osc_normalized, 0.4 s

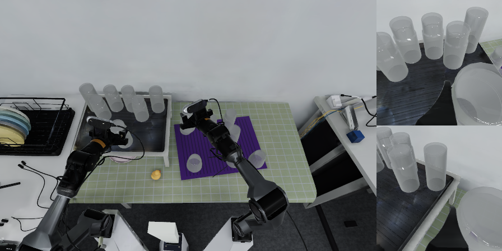R 401 -56 342, 73 48 -49, 54 -84 -1, 60. L 309 222 350, 83 -21 -52, -24 -97 -1, 60. Camera -114 -50 1084, 52 -1 -86, 2 -100 2

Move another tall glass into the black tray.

[0.152, 0.610, -0.058, 0.004, 0.002, 0.159, 0.23, 0.305, 0.442, -0.103, -0.001, -0.004, 0.350, 0.23]
